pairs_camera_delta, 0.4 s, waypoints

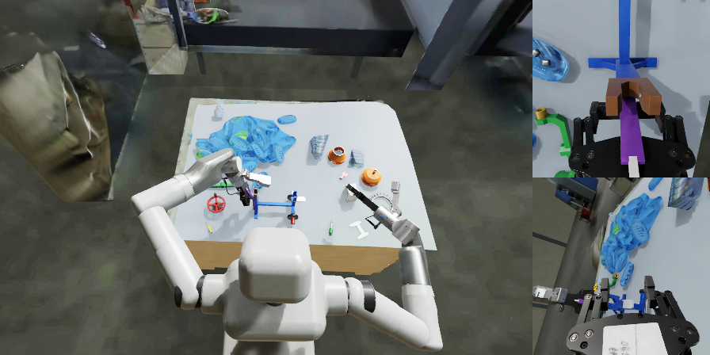R 351 48 1148, -57 -59 57, 51 29 81, 40. L -85 87 1261, 22 52 83, -3 85 -53, 64. Camera 1243, 1 -51 -86

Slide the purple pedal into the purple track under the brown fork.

R: position x=+0 y=+0 z=+0 grip=-1 | L: position x=+1 y=+5 z=+8 rotation rx=+0.0 ry=+0.0 rz=+0.1 grip=-13
